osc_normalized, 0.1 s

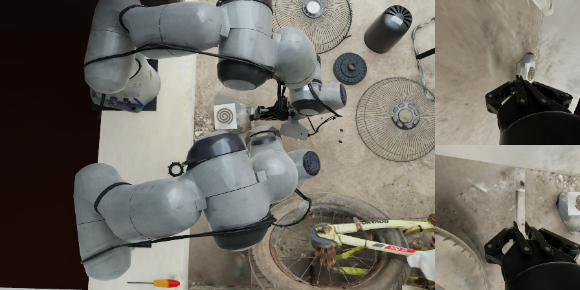R 372 -54 42, -39 0 -92, -9 100 4, 23. L 381 143 34, -71 -6 -70, -70 -1 71, 2. Camera 245 -194 1438, 1 17 -99, 100 1 1

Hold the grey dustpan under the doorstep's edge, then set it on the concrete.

[0.001, 0.001, -0.020, 0.000, 0.000, 0.000, 0.99, -0.001, 0.001, -0.003, 0.000, 0.000, 0.000, 1.00]
